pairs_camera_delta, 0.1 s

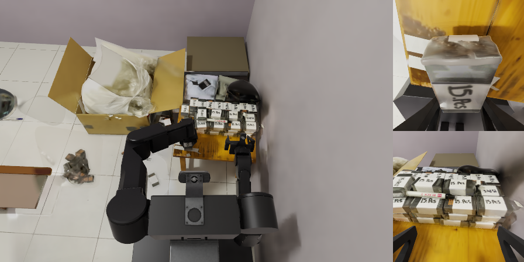R 213 33 1229, -1 -65 76, 100 1 2, 99. L -48 79 1337, 0 68 73, 99 -11 11, 46. Camera 1247, 2 -50 -86

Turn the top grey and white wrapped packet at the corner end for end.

R: position x=+0 y=+0 z=+0 | L: position x=-8 y=-30 z=-20 rotation rx=+8.6 ry=+1.0 rz=+1.9 grip=-12
